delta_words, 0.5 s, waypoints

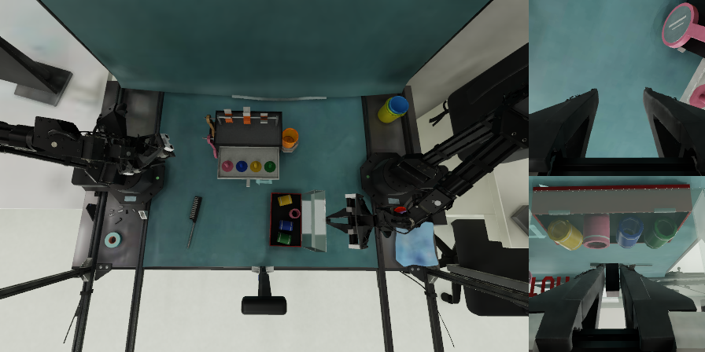R 213 655 -1, -71 71 0, -2 -1 -100, 10. L -283 589 180, 26 94 20, 87 -32 38, 34. Camera 783, 1 98 21, 100 -1 0

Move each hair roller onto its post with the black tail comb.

R right 12 up 22 away 1 tipaway 1 open 24 L right 28 down 21 near 22 tipaway 5 cw 13 tipleft 4 open 16
